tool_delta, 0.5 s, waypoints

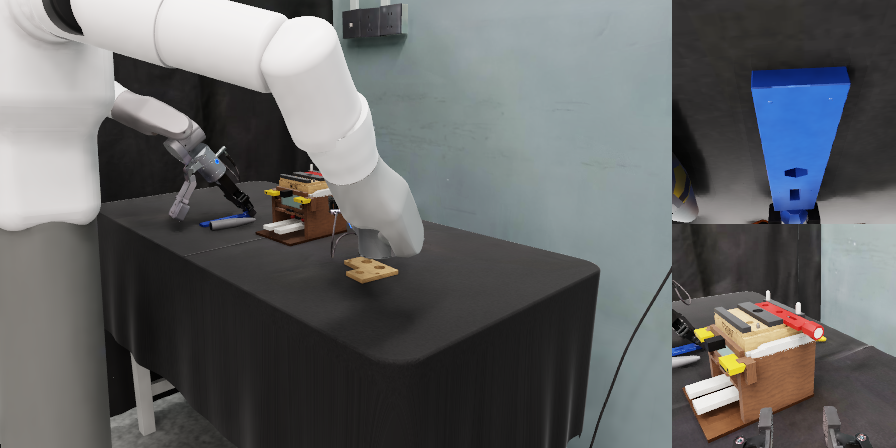R 20 233 1056, -16 2 99, 99 -2 16, 35. L -228 341 1402, 48 78 40, -63 -1 78, 17. Camera 360, 0 26 97, 100 1 0

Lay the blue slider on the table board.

R500500500500500500500 L463487455510502510483
